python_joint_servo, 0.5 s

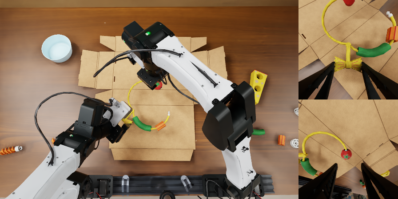R joints 38 128 118 -81 10 -7, 350 -3 133, 7 -14 -99, 70 -70 15, 55. L joints -16 63 19 -12 18 20, 219 123 64, 40 -46 -79, -70 -71 6, 61. Camera 65 30 788, 30 0 -95, -1 -100 0
right.servo_j([0.666, 2.238, 2.057, -1.413, 0.170, -0.126])
right.gripper.move(0.055)
left.servo_j([-0.281, 1.105, 0.335, -0.217, 0.313, 0.352])
left.gripper.move(0.061)

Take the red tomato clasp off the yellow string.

right.servo_j([0.664, 2.250, 2.052, -1.418, 0.153, -0.128])
right.gripper.move(0.054)
left.gripper.move(0.050)
